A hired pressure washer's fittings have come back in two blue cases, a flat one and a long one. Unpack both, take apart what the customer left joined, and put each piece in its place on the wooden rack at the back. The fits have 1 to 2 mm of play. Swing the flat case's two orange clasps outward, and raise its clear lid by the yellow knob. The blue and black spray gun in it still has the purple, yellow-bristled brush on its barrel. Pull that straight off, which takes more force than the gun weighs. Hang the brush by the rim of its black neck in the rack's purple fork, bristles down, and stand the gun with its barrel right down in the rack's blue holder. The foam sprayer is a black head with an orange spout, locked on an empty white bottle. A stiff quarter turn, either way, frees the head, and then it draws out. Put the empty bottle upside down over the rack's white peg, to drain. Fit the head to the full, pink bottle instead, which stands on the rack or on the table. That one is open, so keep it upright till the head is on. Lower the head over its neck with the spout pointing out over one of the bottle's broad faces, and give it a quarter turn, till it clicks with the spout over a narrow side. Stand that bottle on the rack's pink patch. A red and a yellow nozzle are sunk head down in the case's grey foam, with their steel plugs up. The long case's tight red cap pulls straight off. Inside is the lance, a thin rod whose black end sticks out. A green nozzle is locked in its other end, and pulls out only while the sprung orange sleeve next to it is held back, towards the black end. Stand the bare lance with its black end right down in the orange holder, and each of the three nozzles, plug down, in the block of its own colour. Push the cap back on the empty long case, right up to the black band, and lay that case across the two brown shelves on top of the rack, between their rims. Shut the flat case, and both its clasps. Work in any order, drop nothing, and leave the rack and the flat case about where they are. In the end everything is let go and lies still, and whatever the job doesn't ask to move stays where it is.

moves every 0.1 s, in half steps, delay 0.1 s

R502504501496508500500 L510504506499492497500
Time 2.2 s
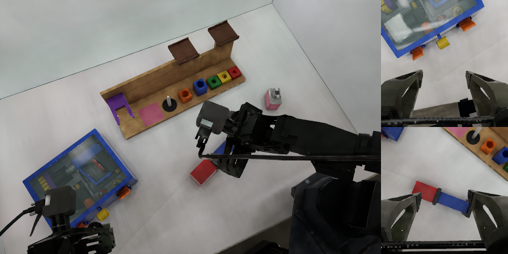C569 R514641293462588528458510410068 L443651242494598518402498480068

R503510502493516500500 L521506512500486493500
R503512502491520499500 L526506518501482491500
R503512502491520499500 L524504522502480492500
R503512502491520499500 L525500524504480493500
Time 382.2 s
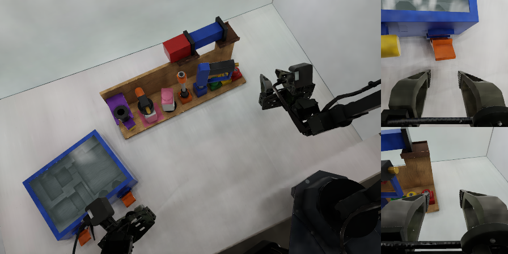C569 R557656351476533591403498475043 L461683255499587549420529447042

L508508495503502499500
L507506492503502499500
L503504495502502501460
L499504495499502502460
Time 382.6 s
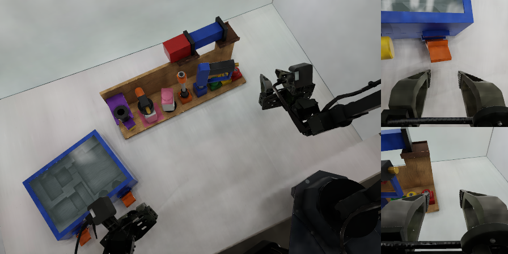C569 R557656351476533591403498475043 L462684257500585552420531449035

L495506492497500501473
L497504493497500501493
L497504493
L499502495
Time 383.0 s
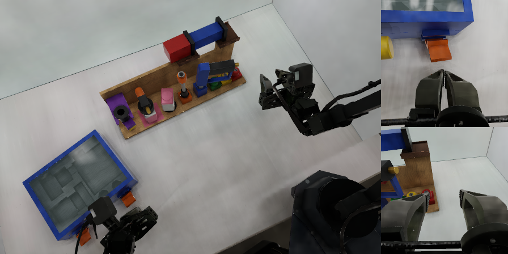C569 R557656351476533591403498475043 L462684256500586552419530449000

L498502496
L498502496
L498502496
L498502496
L498502496
L498502496
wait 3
L500502496
L491500507
L485500514500500504500
L479494523
L480484530
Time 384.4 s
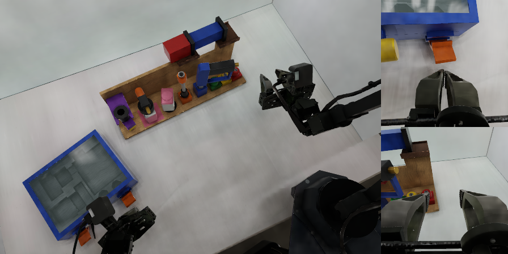C569 R557656351476533591403498475043 L460685256499586551419529449000

L484482527502498501500
L485476528
L488472532505498503500
L483470536505498503500
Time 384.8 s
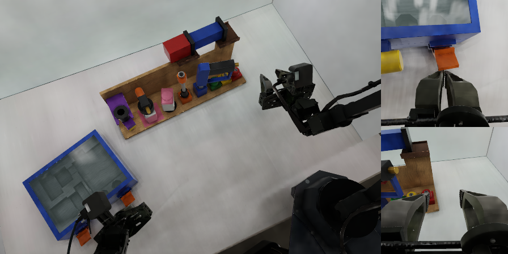C569 R557656351476533591403498475043 L457683258497587549418527449000

L483472536505498503500
L486476531506498501500
L492480525506498501500
L495484520
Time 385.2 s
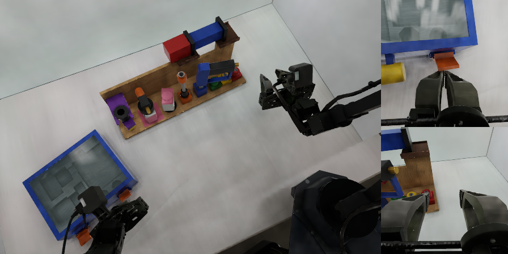C569 R557656351476533591403498475043 L455681261496587549419526448000

L498486520
L499486518
L499486518
L507488509
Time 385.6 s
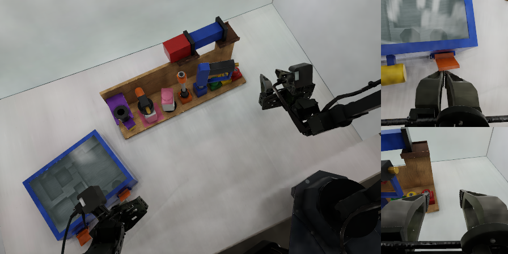C569 R557656351476533591403498475043 L455681262495587549419526447000

L515494495504502498500
L521498485
L524500475500502496500
L528504468
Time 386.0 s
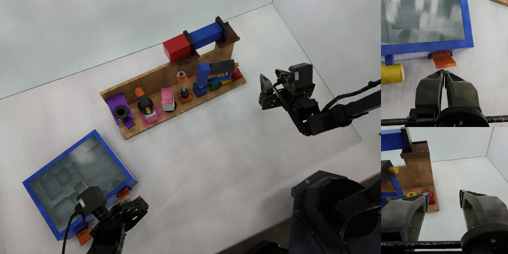C569 R557656351476533591403498475043 L456680261496586551419527448000

L528506465500502496500
L521506473
L507506472
L496506467497500501500
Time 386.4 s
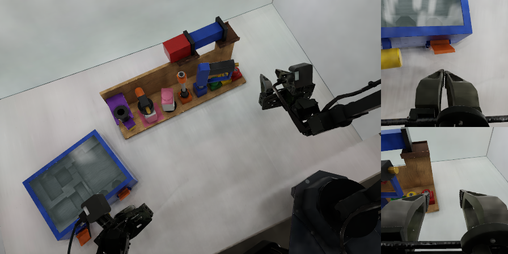C569 R557656351476533591403498475043 L459680257498585552419529449000

L492508463496498502500
L486508461
L484508460497498505500
L487508464
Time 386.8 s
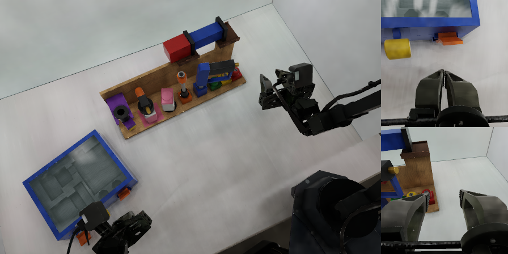C569 R557656351476533591403498475043 L457681252496586551419527448000

L486508466498496503500
L479508464497496505500
L477508465494496506500
L475510464495496504500
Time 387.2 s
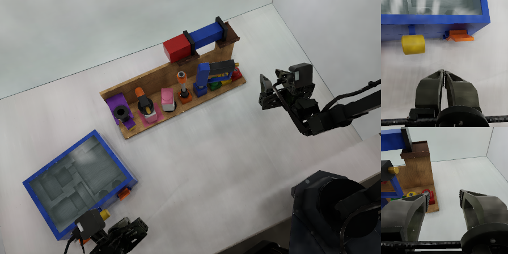C569 R557656351476533591403498475043 L454681249493585552419525447000

L475510464495496504500
L478510463497496505500
L486510468495498504500
L486510468495498504500
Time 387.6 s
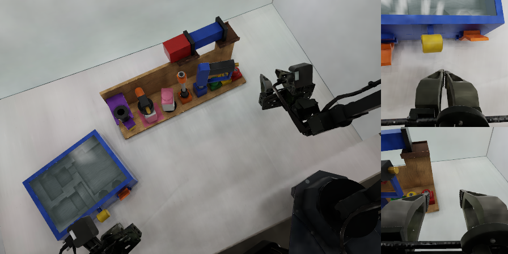C569 R557656351476533591403498475043 L450682246489585551419522446000

L482512464493498503500
L479512462495496504500
L479512462494496506500
L481512461494498506500
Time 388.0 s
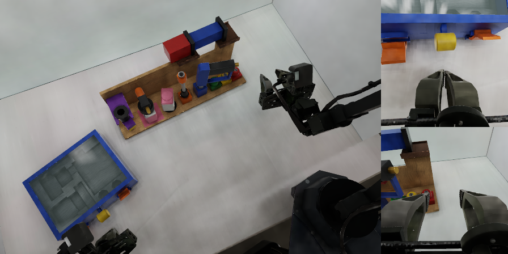C569 R557656351476533591403498475043 L446682242486585551419519444000

L481512461493496503500
L487512467495498501500
L488510469495498501500
L488510469493498503500
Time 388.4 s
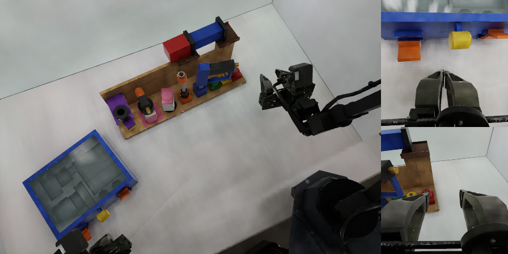C569 R557656351476533591403498475043 L442683239482585550420517443000

L487508471493498503500
L489510472493498503500
L489510472495498501500
L491510472495498501500
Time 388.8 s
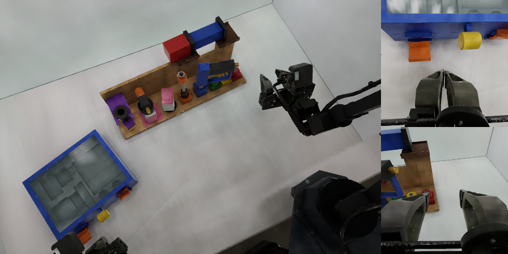C569 R557656351476533591403498475043 L439683237479585549420514442000

L494508475
L497508475495498501500
L497508477
L499508478
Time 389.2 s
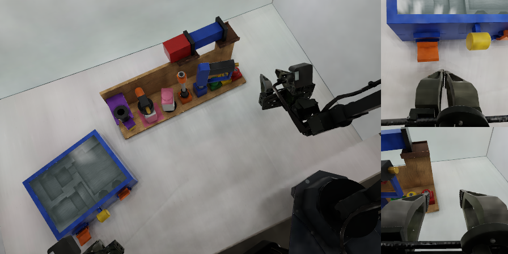C569 R557656351476533591403498475043 L437684235477584548420512441000

L498508480494498499500
L498506480494498499500
L498506480493498500500
L497506482
